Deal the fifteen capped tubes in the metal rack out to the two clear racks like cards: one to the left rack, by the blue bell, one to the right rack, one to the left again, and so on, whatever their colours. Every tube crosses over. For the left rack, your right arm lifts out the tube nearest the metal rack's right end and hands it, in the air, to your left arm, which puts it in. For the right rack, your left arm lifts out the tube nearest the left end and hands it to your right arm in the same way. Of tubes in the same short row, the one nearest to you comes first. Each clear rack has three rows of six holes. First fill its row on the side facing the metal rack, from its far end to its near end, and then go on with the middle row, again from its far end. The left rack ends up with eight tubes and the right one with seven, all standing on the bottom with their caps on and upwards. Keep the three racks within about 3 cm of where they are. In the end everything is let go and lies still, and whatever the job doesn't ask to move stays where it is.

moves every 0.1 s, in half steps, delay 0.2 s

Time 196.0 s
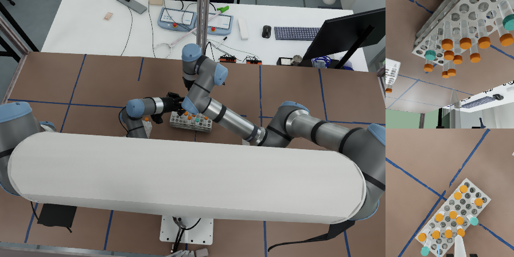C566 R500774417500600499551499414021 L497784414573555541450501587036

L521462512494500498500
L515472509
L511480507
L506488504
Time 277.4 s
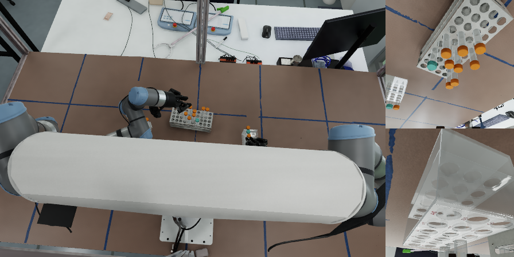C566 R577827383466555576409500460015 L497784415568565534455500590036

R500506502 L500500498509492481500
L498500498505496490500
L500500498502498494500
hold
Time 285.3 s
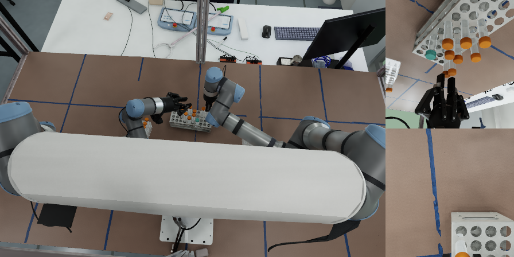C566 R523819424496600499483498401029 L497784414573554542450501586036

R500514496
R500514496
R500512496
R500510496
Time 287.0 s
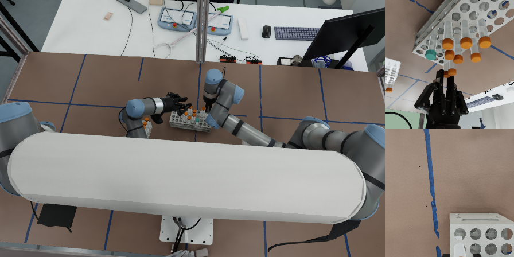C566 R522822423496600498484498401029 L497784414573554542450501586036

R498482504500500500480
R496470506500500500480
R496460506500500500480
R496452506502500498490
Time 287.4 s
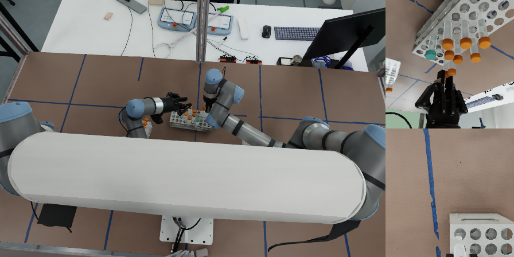C566 R523821423497600498483498401020 L497784414573554542450501586036

R496450504
R496448502
R496448502504498496490
R496448502
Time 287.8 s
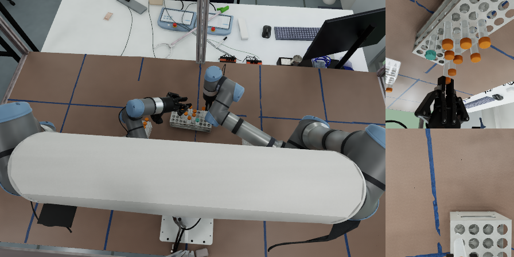C566 R522816424498600498483498401020 L497784414573554542450501586036

R496448502
R496448502504500496490
R496448502
R498448502
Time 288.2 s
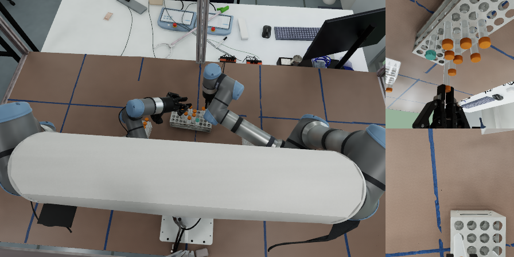C566 R522810424499600499484499401020 L497784414573554542450501586036

R498448502
R498448502
R498448502
R498448502
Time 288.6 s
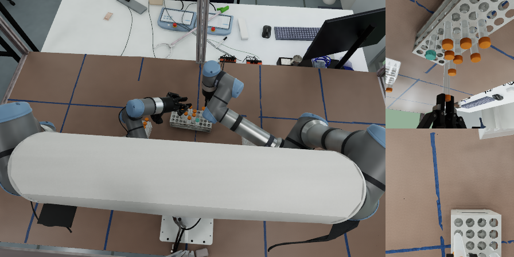C566 R522804424500600500484500401020 L497784414573554542450501586036

R498448502
R498446502
R498446502
R498446502
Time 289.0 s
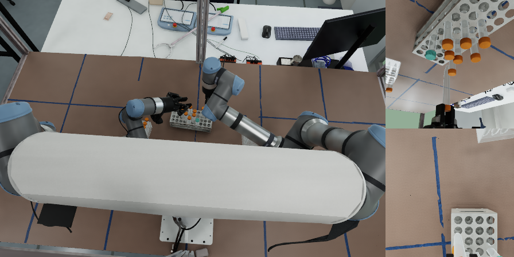C566 R522799424501600500484500401020 L497784414573554542450501586036

R500448502
R500448502
R500460502
R498470502
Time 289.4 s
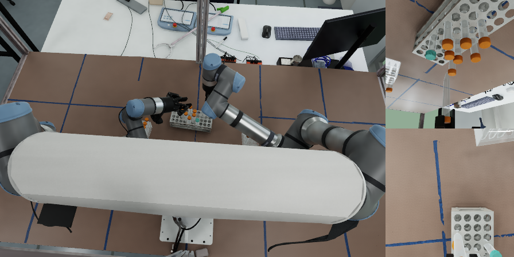C566 R522793424501600500484500401020 L497784414573554542450501586036

R498482502
R498488502
R498492502
R498494500
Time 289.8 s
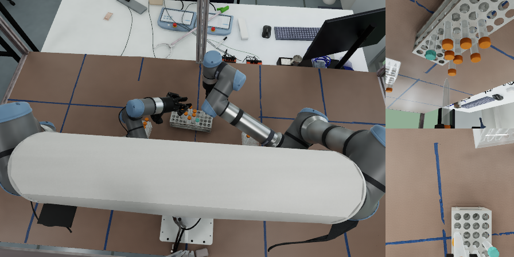C566 R522790424501600500484500401020 L497784414573554542450501586036

R498496500
hold
hold
hold
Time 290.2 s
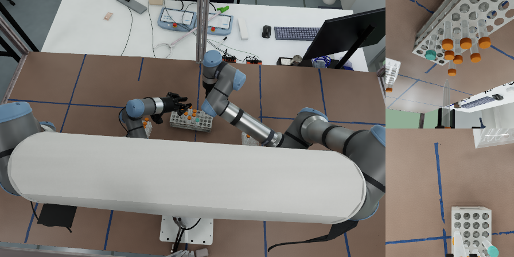C566 R522789424500600500484500401020 L497784414573554542450501586036

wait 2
R496498500500496500490
R482488495500484500490
R461476491500466500490
R439462485498446500490
R420452476498428500490
R406444471498416500490
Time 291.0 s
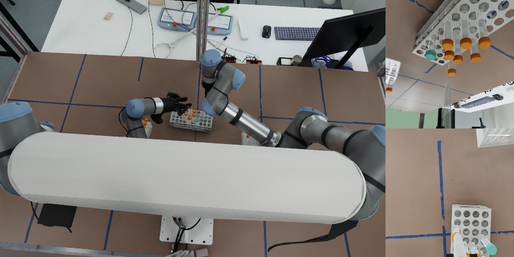C566 R519787423500600501492501400020 L497784414573554542450501586036

R401438467500410500490
R405438465500412500490
R415444466500422500490
R436456473500440500490
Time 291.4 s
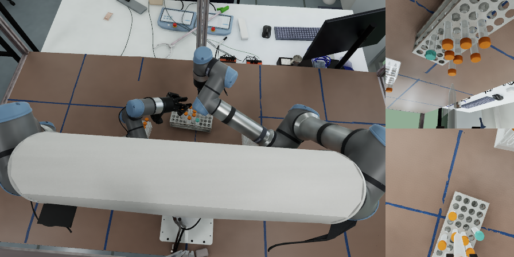C566 R508779420499600500527500404020 L497784414573554542450501586036

R456472481500460500490
R475486488500476498490
R487494493500488498490
R494500494498494498490
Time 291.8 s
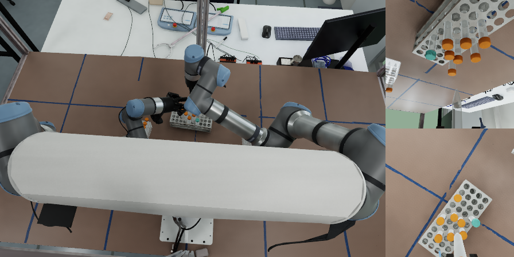C566 R501774418499600500549501413020 L497784414573554542450501586036

R496502496
R498504496
R498504496
R500504498
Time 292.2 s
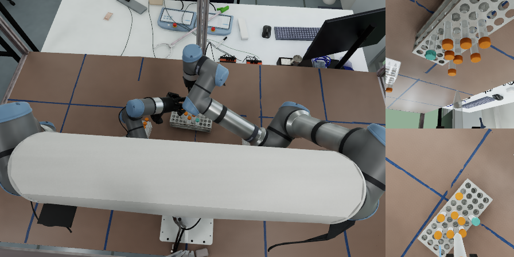C566 R500774417500600500551500414020 L497784414573554542450501586036

hold
hold
hold
hold
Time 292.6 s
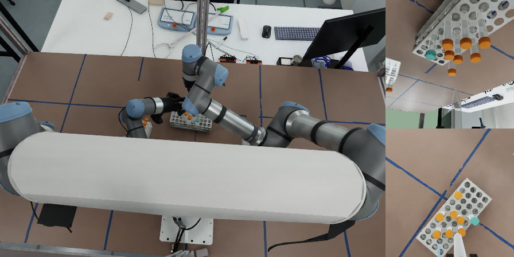C566 R500774417500600499551500414020 L497784414573554542450501586036

L506492504
L513482507
L519474511
L525466516
L523466514
L517474511
L511482507
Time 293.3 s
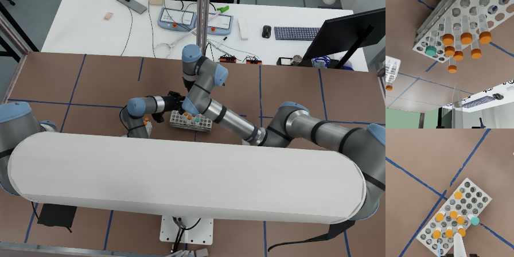C566 R500774417500600499551500414020 L499781415573555542450501586036

L506488504
L502492504
L502494502
L500494502
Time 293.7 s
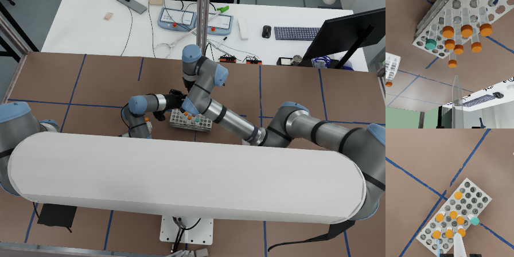C566 R500774417500600499551500414020 L500780416573555542450501586036

hold
hold
hold
hold
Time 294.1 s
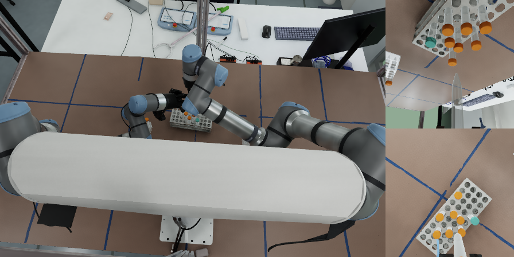C566 R500774417500600499551500414020 L500779416573554542450501586036

hold
hold
L500502500500500500464
L500502500500500500464
L500502500500500500464
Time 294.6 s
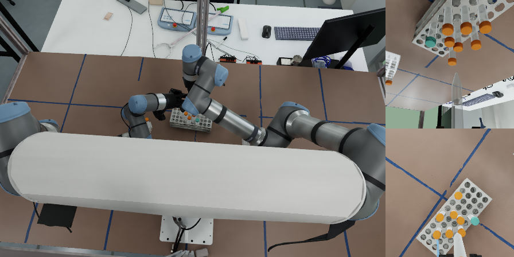C566 R500774417500600500551500414020 L500779416573554542450501586036

hold
L500502500500500500477
L500502500500500500485
L500502500500500500485
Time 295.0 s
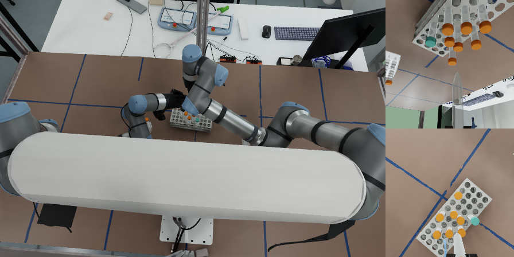C566 R500774417500600500551500414020 L500779416573554542450501586015

L500502500500500500485
R498500498500500500516
R498498498500500500516
R502488500500500500516
R504476502500500500516
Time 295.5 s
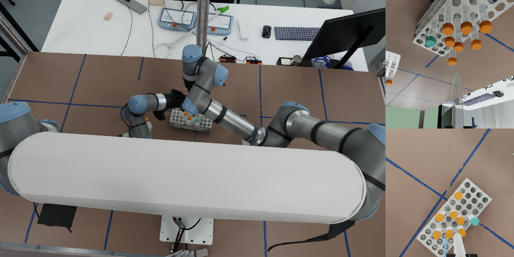C566 R500774417500600500551500414020 L501779416573554542450501586015

R504476502500500500515
R502478504
R500486502
R500492502
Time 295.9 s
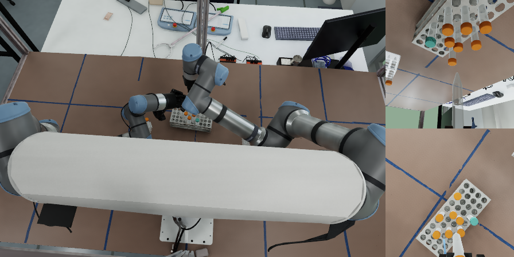C566 R501772417500600499551499414036 L500779416573554542450501586015

R498494500
R498496500
hold
hold
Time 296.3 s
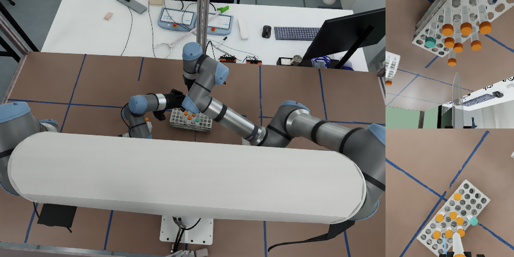C566 R501771417500600499551499414036 L500779416573554542450501586015

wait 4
L487512493500498500490
L450548478498490500490
L396596454496480500490
L332636425496468500490
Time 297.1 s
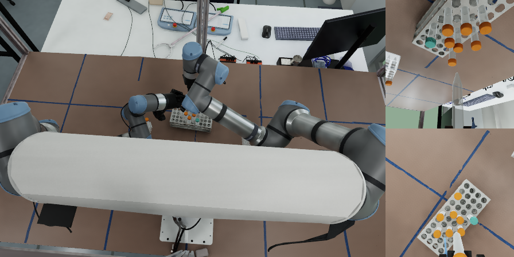C566 R500771417500600499551500414036 L499780416572555542449501586015

L350618433496472500490
L305624415498464500490
L268614399500460500490
L305586419500468500490
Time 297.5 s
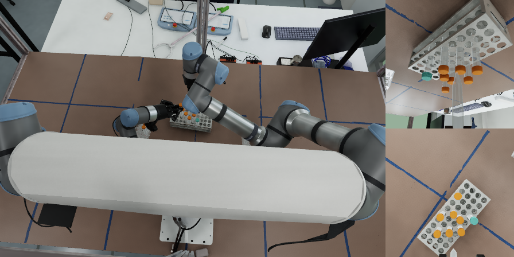C566 R500771417500600500551500414036 L482795408567555549440502580015

L279572411502466502490
L275548415504466502490
L279528421504468502490
L317514438504474502490
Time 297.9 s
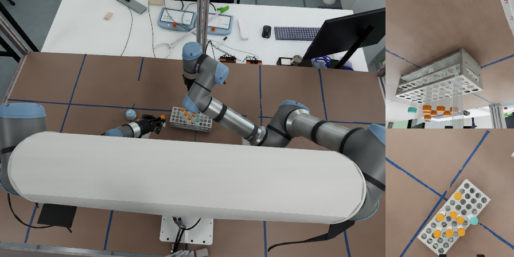C566 R500771417500600500551500414036 L456806397559556559428502570015

L372502458504482500490
L424498476502490500490
L461498489502494500490
L482498495
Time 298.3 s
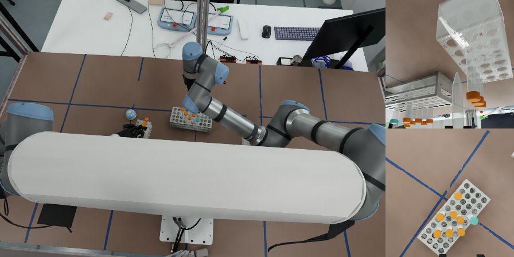C566 R500771417500600500551500414036 L436808390552555565422500562015

L492500499
L496500498
hold
hold
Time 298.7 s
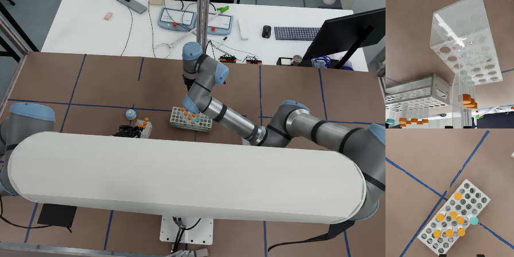C566 R500771417500600500551500414036 L433808389551555566421500561015

hold
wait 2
R504510498500514500500 L500510504
R506518496500528500500 L498522506498500498490
R508526493500540500500 L498534506
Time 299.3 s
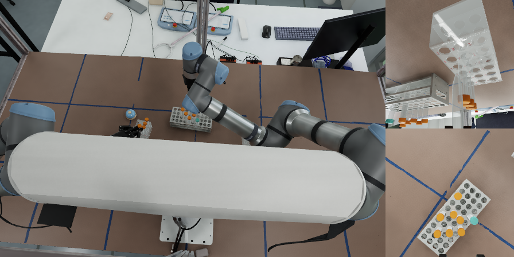C566 R500771417500600500551500414036 L433808389551554566421500561015

R507530489500548500500 L498540506
R507532487500552500500 L500544504
R507532487500554500500 L500544504
R505524490500542502500 L500534502
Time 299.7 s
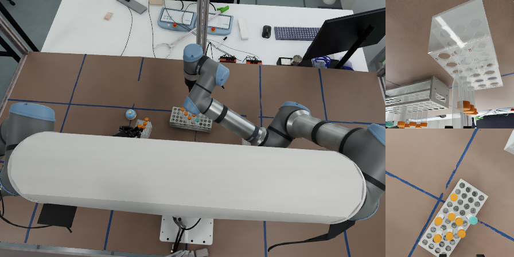C566 R501774417500600499535499406036 L433812390552555566421501561015

R503522492500542502500 L500532502
R503522492500542500500 L500530500
R503522492500548500500 L500530500
R503522492500552500500 L502530500
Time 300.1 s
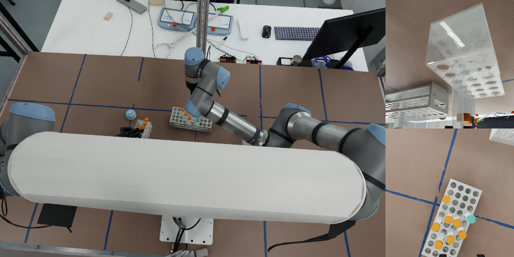C566 R502777415500600500516500401036 L433816390552555566421501561015

R503520492500552502500 L502528500
R503518492500552506500 L502528500
R502516494503548514500 L500526500
R502516494504546524500 L500524500
